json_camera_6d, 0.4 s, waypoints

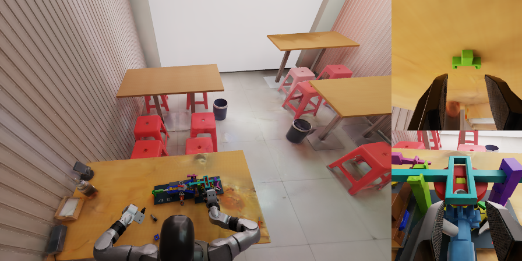R 76 353 1005, -12 -52 85, 99 -13 6, 38. L -395 485 971, -43 46 78, -35 70 -61, 35. Camera 1085, -3 -67 -74
{"right": {"position": [0.076, 0.353, 1.005], "rotation": [-0.081, -0.846, -0.527, 0.989, -0.132, 0.061], "gripper": 0.038}, "left": {"position": [-0.395, 0.485, 0.971], "rotation": [0.831, 0.539, 0.139, -0.355, 0.705, -0.615], "gripper": 0.035}}

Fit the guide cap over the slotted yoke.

{"right": {"position": [0.078, 0.369, 0.978], "rotation": [-0.081, -0.844, -0.531, 0.988, -0.137, 0.067], "gripper": 0.037}, "left": {"position": [-0.395, 0.485, 0.971], "rotation": [0.831, 0.539, 0.139, -0.355, 0.705, -0.614], "gripper": 0.036}}
